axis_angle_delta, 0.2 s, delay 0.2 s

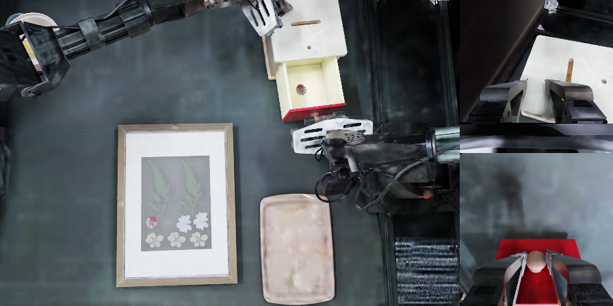R 95 -267 57, 42 5 -91, -13 99 0, 22. L 328 -198 122, 30 -73 -62, -93 -38 -1, 24. Camera -79 -55 810, 14 -4 -99, -1 -100 4

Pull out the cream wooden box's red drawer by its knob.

right position: 0.0 -0.1 -0.1; rotation: 0.24 0.42 -0.88 0.5; gripper: 3.5
left position: 0.0 0.3 -0.8; rotation: 0.86 0.49 0.16 1.8; gripper: 2.4
